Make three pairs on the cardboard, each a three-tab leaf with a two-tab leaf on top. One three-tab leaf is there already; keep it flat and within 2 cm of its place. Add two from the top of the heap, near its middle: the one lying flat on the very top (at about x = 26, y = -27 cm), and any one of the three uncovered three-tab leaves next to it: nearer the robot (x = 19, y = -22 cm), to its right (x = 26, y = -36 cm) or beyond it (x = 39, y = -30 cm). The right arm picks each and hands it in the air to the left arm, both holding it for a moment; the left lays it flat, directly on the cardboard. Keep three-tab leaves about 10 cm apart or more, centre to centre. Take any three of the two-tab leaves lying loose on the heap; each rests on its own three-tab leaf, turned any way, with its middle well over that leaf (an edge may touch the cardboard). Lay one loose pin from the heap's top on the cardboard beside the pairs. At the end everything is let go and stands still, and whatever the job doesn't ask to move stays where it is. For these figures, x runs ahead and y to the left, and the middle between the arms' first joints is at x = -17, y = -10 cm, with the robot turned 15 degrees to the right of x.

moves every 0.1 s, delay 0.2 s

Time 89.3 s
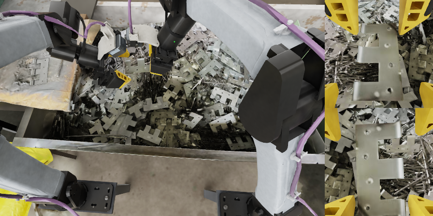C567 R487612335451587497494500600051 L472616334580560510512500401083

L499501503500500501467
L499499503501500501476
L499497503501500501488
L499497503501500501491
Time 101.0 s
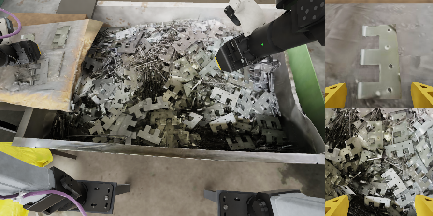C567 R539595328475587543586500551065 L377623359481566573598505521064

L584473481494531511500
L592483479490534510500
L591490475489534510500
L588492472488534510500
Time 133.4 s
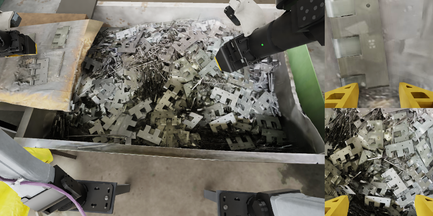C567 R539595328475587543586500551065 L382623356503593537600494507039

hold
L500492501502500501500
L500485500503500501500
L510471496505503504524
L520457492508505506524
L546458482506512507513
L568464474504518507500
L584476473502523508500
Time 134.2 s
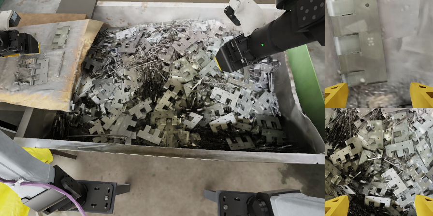C567 R539595328475587543586500551065 L384621355502592538600495507062

L586487472500525508500
L580492470499524509500
L576492469500523510500
L575496468501523510500
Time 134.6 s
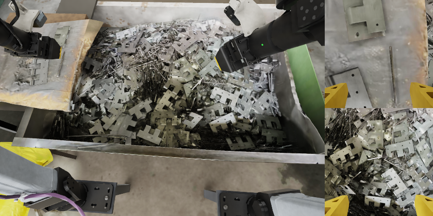C567 R539595328475587543586500551065 L407615347508593537599497487062

L575502467501523510500
L570515469502523510500
L566526473503523509500
L559539478505522509500
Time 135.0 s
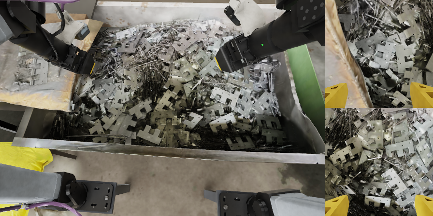C567 R539595328475587543586500551065 L434615337512594531592501461062

L554545484508522508500
L551549488511522507500
L551552493512522506500
L543552496509520506500
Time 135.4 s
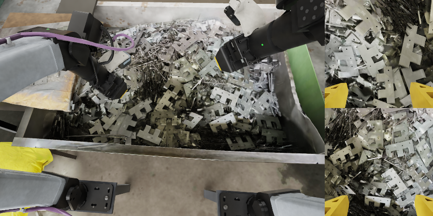C567 R539595328475587543586500551065 L458631324515596523576504435062

L535550497507517506500
L518536500505510506500
L506525500504506505500
L499512502504503504500
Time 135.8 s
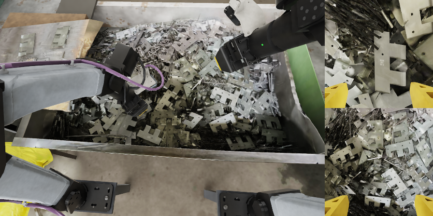C567 R539595328475587543586500551065 L472648319515597521561508421062

L497506500504502504500
L497504498503502503500
L496504497502502503500
L496504496502502504500
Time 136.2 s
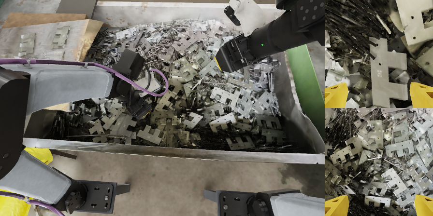C567 R539595328475587543586500551065 L473652321515596522559510420062

L496504495502502504500
L497503495502502503500
L499501497
L500498501
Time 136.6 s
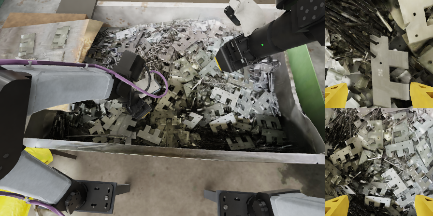C567 R539595328475587543586500551065 L472653320513596523558511419062

L501496503
L501497502
L501497501
L501497500
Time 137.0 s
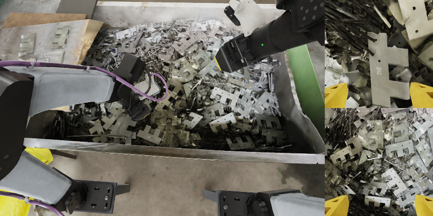C567 R539595328475587543586500551065 L472654320512596524557513419062

L501497500
L501497500
L501497500
L500497500
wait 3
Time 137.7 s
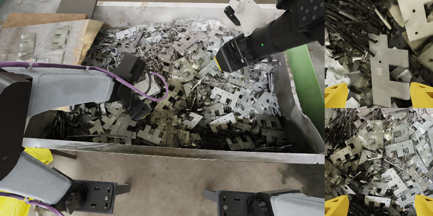C567 R539595328475587543586500551065 L472653320512596525557514419062

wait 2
L499507495497498501500
L498514491495497503500
L497518489494496504500
L495522488493495505500
L493524488492496505500
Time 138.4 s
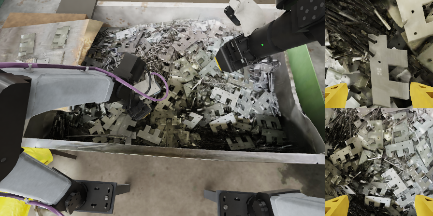C567 R539595328475587543586500551065 L472653320512596525557514419062

L492524488492496505500
L493521489493497504500
L493519490493497504500
L494517491494497504500
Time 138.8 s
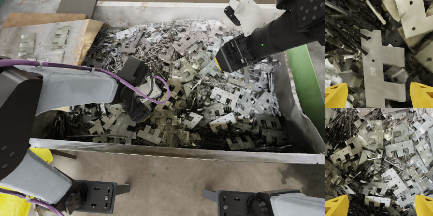C567 R539595328475587543586500551065 L472656318510597521558512419062

L494516492494497503500
L495514493495497503500
L495513493495498503500
L495513493495498503500
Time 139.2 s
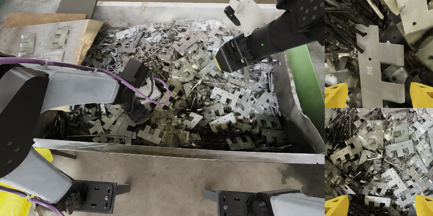C567 R539595328475587543586500551065 L471658317509598519558511419062

L495513493495498503500
L495513493495498503500
L496510495496498502500
L498504498
hold
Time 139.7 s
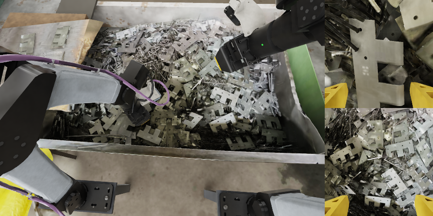C567 R539595328475587543586500551065 L471660315507598517558510419062

hold
hold
L500500501500500500480
L500500501500500500480
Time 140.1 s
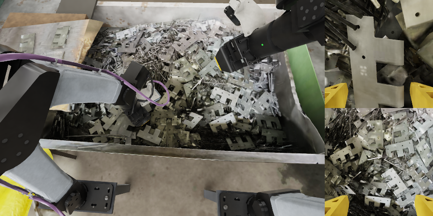C567 R539595328475587543586500551065 L470661315506599516559509420062

L500500501500500500489
L500500501500500500492
L500500501500500500492
L500500501500500500492
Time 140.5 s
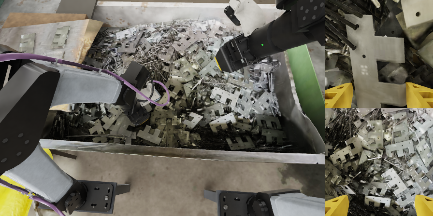C567 R539595328475587543586500551065 L470661315506599516559509420051

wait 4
L501497502501500500490
L502493503502500499490
L505480509507500497490
L507467514511500494490
L497446518512495493490
L487429519513490492490
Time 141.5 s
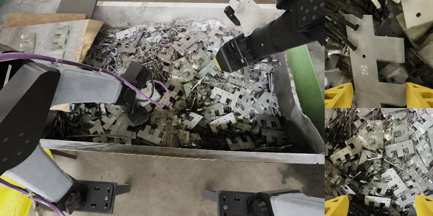C567 R539595328475587543586500551065 L470661315506599516559509420051

L470420515509483493490
L455420509503478495490
L446425501498475496490
L442429494495475496490
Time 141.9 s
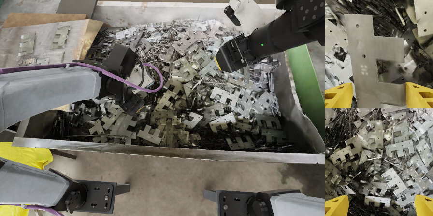C567 R539595328475587543586500551065 L466642322510595529568515428051

L436439492496473495490
L432447493497473494490
L427462496500472492490
L426472500503472491490
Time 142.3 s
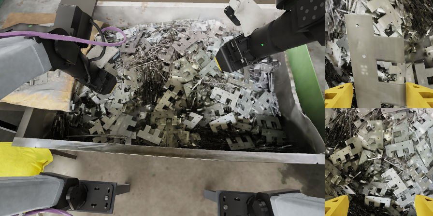C567 R539595328475587543586500551065 L445622326503595530587513452051

L426482506506473491490
L427487512509474492490
L431493518510476492490
L432497522511477492490
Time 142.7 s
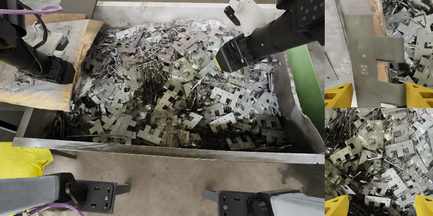C567 R539595328475587543586500551065 L418615327497595530599508485051

L454499524510485494490
L473500522508491495490
L492497518508498497490
L499493516508500498490
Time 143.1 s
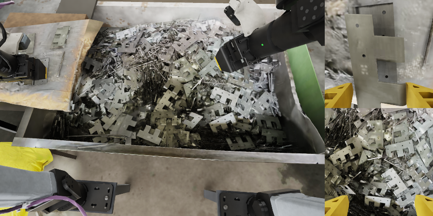C567 R539595328475587543586500551065 L397618329495595529599502510051

L500489514509501499490
L500488513508500500490
L500489513508500500490
L500489513508500500490
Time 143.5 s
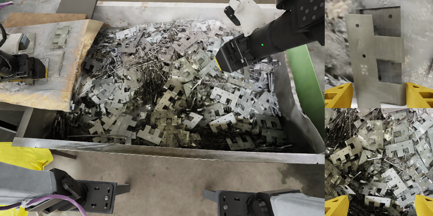C567 R539595328475587543586500551065 L396620330496596529599500512051

L499489511507501500490
L500490508506501500490
L500492505504501500490
L500494502
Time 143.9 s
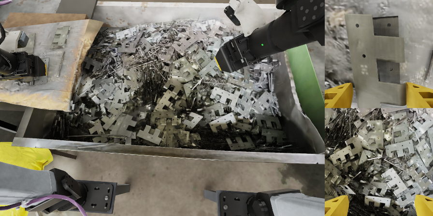C567 R539595328475587543586500551065 L396619332497594533599499512051

L500495500
L499496500
L499496499
L499497499
